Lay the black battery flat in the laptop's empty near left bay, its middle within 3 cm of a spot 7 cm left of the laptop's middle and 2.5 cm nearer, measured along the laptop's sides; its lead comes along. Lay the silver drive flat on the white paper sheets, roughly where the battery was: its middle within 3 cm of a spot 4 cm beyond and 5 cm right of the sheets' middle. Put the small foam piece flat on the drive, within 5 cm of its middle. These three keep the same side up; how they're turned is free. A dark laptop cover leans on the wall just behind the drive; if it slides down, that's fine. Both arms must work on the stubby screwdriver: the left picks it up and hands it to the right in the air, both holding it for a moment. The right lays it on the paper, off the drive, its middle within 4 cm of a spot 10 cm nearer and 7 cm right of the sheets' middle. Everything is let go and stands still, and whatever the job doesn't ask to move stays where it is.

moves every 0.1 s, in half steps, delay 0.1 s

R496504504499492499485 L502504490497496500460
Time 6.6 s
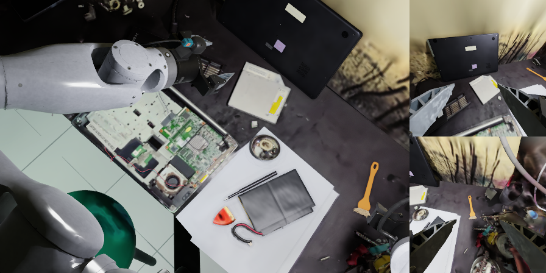C571 R591730287526584548585504447082e579683177 L505728370567560544554501416083e397653317

R491508508499484499485 L503508482496492498460
R485514513497472497491 L508514464490488495460
R482516516496464496500e514478507 L510520454486484496460
R481518517496462496500e518470511 L513522448485484495462
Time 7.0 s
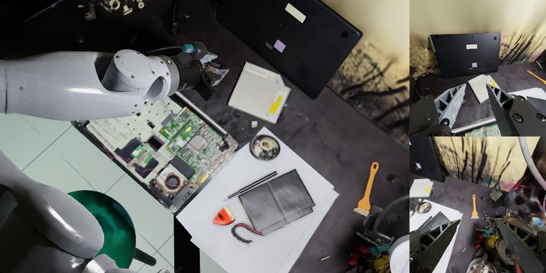C571 R586733290517584551593503464067e580682178 L506730365564561547562495422024e397655317

R488514516495462494500 L515520447485484495477
R486516518495462494500 L512522447485484495500
R483516520495462494500 L513520448486484493500
R479518519496460496500e521466527 L512522447485482495500
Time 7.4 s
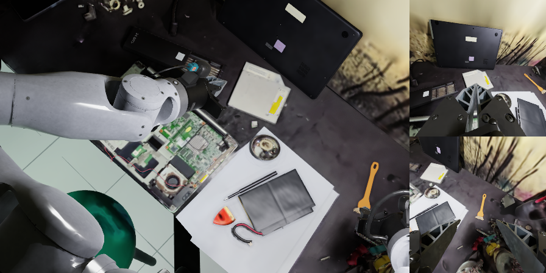C571 R583737293506585552600497492067e583678181 L508733356560563549571486431000e398660317

R480514520496460496500e524458530 L513522446485482495500
R492512518495462491500 L515520447485484495500
R489510523496462493500 L513522448485484495500
R480514523496462496500 L513520448486484493500
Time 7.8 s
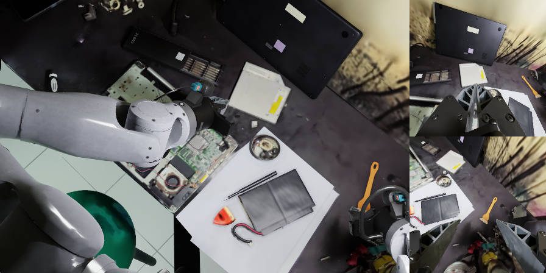C571 R578741296494587549597494522067e586673188 L510737347555566551579477444000e400668317

R483514523498462494500 L513522446485484495500
R482514522498460494500e513472548 L512522447485482495500
R482514522496460496500e511472552 L513520448485482495500
R483512523496460493500 L513520446485484495500
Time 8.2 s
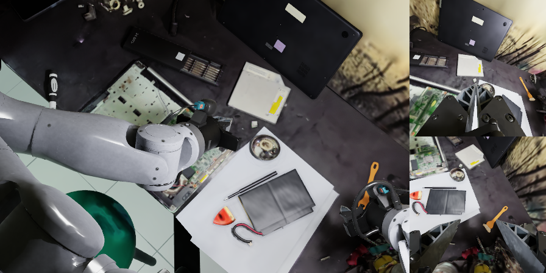C571 R574744300483589543587493549067e588669196 L511741338550569552585470457000e403678316

R482514524496462493500 L515518447486484493500
R479516521496460496500 L513520448486482493500
R480516523496460496500 L513520448485482495500
R482516524496460493500 L513520446485484495500
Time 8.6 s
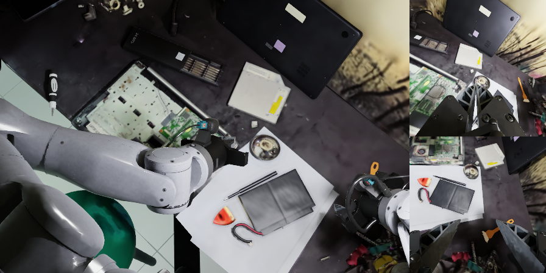C571 R570748304475590535569491572067e588667207 L513745329546572552589464472000e407688313

R477516523496460493500 L513520448485484495500
R477516523496460496500 L512522447485482495500
R479518521496460496500 L512520450486482493500
R480518523495460494500 L512522447485482495500
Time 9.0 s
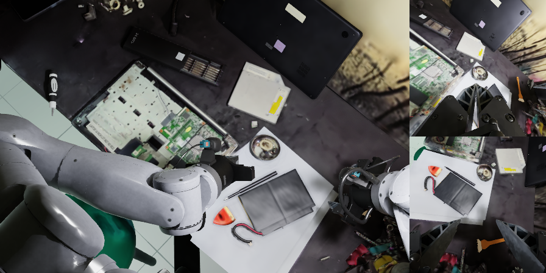C571 R566751307470592524545491589067e586666219 L515749319542575550590458488000e412698308

R479520521495460494500 L512522450485482495500
R479522521498460494500 L513520448485482495500
R481524517498460494500 L509522450485482495500
R482526516495460494500 L512524450485482495500
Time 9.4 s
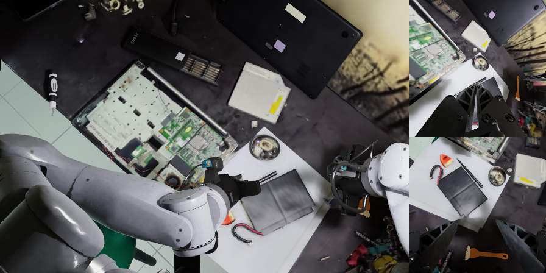C571 R562756310468594513517492598067e581667231 L517752310538579548589454504000e417706302

R484528515495462494500 L510528451486482496500
R482530513495460494500 L510532454486484496500
R484532509495460494500 L508536458485484495500
R488520508497478497500 L503522476490490498500e504520459
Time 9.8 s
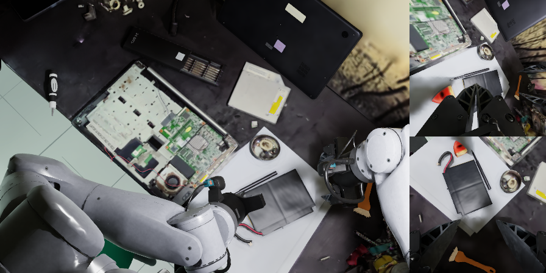C571 R560761313470595501488495599067e575669241 L519758302535582545586452520000e421711295

R491520505496480498500 L501524483492490499500e501518459
R497522500497476497500 L501528486490486498500
R491524502497476497500 L502530485492488497500
R493514501499486499500 L502518490496494498500
